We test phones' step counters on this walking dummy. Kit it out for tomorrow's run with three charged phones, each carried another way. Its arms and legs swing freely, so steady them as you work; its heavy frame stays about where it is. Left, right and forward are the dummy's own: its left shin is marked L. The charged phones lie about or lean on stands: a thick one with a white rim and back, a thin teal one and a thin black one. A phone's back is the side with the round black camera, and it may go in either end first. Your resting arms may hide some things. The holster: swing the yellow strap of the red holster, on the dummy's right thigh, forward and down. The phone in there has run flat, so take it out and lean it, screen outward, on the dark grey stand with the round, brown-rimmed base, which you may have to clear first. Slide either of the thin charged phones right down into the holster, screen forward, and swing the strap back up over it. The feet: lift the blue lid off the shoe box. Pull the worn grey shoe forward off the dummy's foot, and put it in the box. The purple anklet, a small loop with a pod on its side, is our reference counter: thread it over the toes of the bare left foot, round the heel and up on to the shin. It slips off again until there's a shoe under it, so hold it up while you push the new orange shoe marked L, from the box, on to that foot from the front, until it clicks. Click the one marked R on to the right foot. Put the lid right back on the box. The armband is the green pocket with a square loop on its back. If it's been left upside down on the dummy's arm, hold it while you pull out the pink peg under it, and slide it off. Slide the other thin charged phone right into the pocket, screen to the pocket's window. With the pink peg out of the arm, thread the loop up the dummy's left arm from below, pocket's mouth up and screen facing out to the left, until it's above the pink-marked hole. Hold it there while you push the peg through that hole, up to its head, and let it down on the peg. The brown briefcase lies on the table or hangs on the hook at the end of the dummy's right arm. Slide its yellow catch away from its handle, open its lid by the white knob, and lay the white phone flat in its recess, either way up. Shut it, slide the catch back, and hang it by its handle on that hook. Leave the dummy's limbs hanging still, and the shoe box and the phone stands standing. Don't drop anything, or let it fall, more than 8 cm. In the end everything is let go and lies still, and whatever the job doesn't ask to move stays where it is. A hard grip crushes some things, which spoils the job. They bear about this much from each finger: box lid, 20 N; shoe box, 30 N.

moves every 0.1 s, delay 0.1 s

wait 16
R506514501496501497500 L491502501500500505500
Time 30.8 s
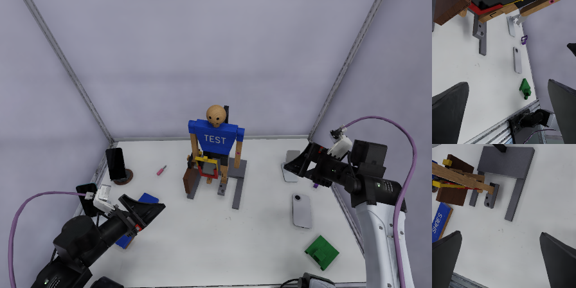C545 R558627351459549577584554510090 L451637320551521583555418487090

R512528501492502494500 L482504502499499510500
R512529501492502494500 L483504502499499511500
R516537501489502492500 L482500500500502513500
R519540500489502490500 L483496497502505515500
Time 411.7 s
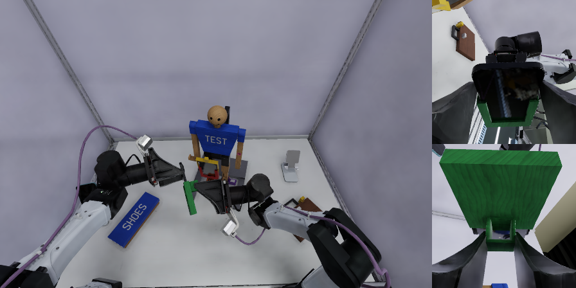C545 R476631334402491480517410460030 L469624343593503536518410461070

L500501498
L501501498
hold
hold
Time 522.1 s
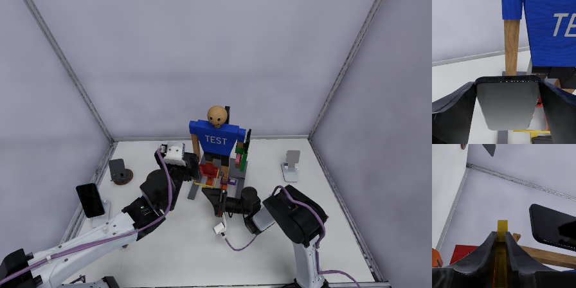C545 R479672356401504515491406468012 L469626364515499599599500485070

L460516512487498499490
L473512506490500499490
L473510506490500499490
L472507508491500498490
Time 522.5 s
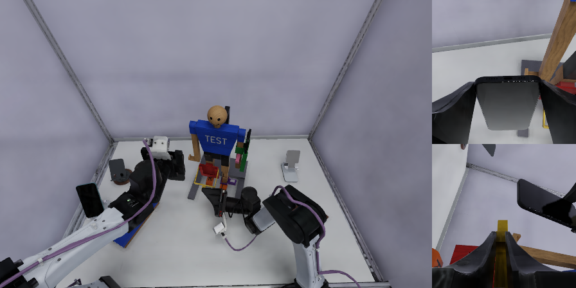C545 R479672356401504515491406468012 L456631369510509599600500490070

L462506512490498498490
L469499509493498497490
L472497509494499497490
L473495510494499496490
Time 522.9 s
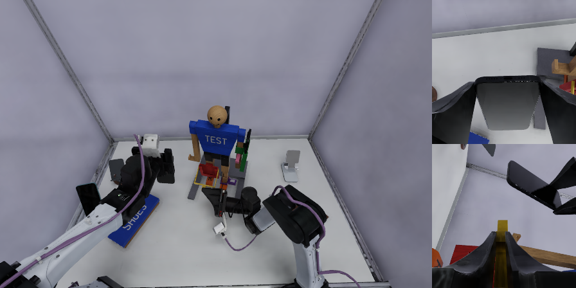C545 R479672356401504515491406468012 L445637372506519598600501494070

L466495514493498496490
L471494512495497497490
L473499513493498497490
L474503513492499498490
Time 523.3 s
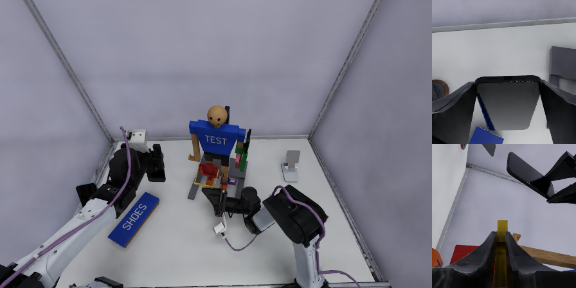C545 R479672356401504515491406468012 L435638375502524597600499498070

L466504517491498498490
L470500513493497498490
L471500512493498498490
L472500512493499498490
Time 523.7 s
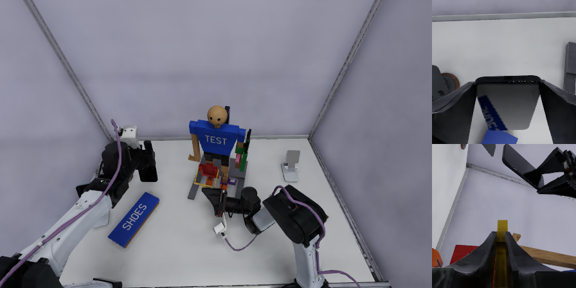C545 R479672356401504515491406468012 L425642380499532595600498502070

L465501516492498499490
L469500512493497499490
L470501511493498500490
L471502511492499500490
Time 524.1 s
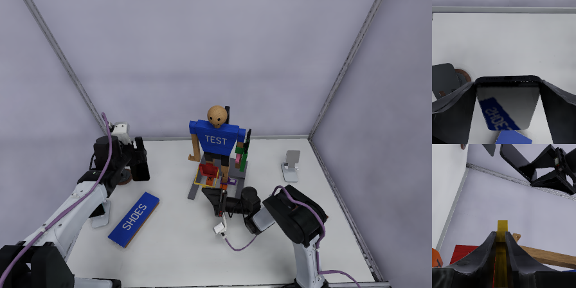C545 R479672356401504515491406468012 L415644384495538592600497506071

L463502515491498500490
L469500511493498500490
L470502510493498500490
L471503509492499499490
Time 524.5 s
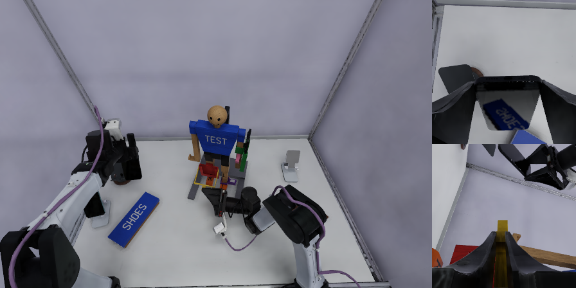C545 R479672356401504515491406468012 L405647388492545589599498510071

L463503514491498499490
L468501510493497500490
L468503508492497500490
L473504507492498499490
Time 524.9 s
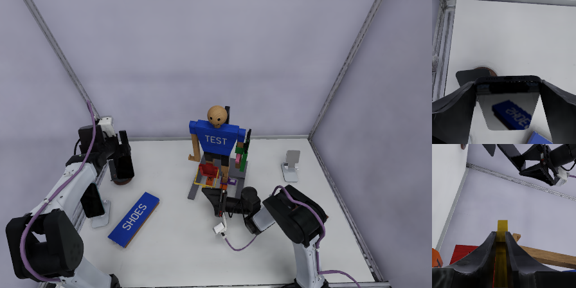C545 R479672356401504515491406468012 L394649392489550586599498514071

L470502510492498499490
L468502508492497499490
L478501501493498499490
L485500500494500499490
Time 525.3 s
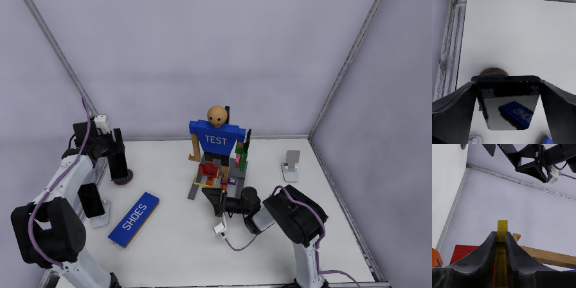C545 R479672356401504515491406468012 L386652396486555582599499517071

L488498499495500499490
L487497501496500499490
L485498501496499499490
L486498499496499499490
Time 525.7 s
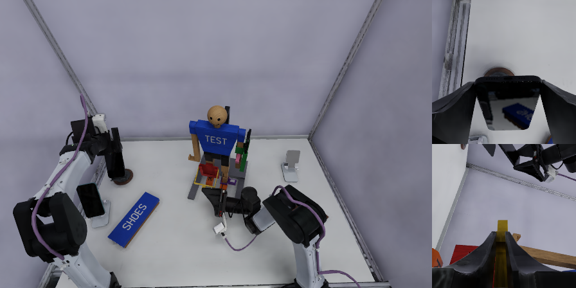C545 R479672356401504515491406467012 L382653398486558580599500517071

L488497499496499499490
L488496499496499499490
L488496499497499499490
L490496498497499499490
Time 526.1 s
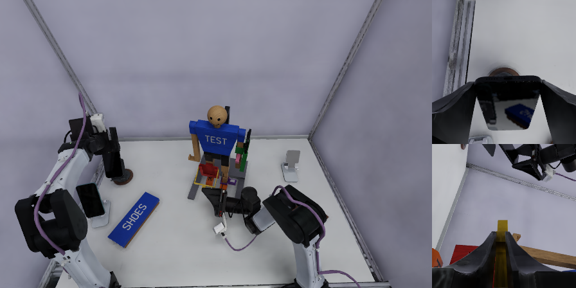C545 R479672356401504515491406467012 L379654399485560579598501518071

L492497496497500498490
L495496496
L496494496
L496494496
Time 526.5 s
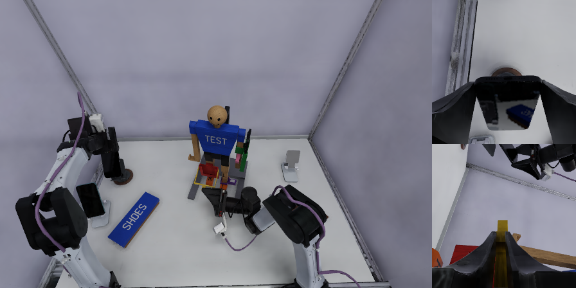C545 R479672356401504515491406467012 L378654399485561578598501519071

L496494496
L497494497
L498497497
L501501498
